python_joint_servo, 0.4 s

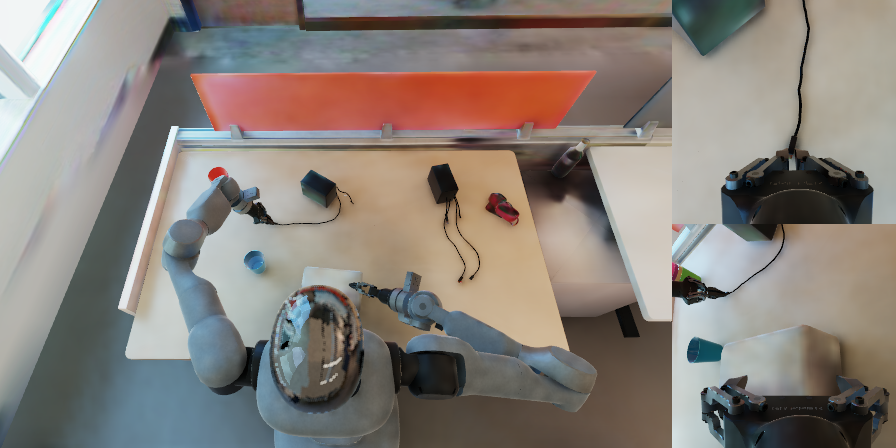R joints -72 18 -8 137 116 -11 32, 293 -90 142, 40 57 -72, -8 -76 -65, 102. L joints -9 -55 89 -39 -49 -1 58, 613 268 14, 6 -40 -91, -99 -16 0, 8. Camera -87 -39 1366, 46 3 -89, 1 -100 -2
right.servo_j([-1.262, 0.311, -0.134, 2.393, 2.033, -0.190, 0.555])
right.gripper.move(0.102)
left.servo_j([-0.161, -0.964, 1.556, -0.680, -0.860, -0.023, 1.006])
left.gripper.move(0.008)

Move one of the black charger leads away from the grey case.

left.servo_j([-0.160, -0.964, 1.553, -0.671, -0.862, -0.026, 1.009])
left.gripper.move(0.000)
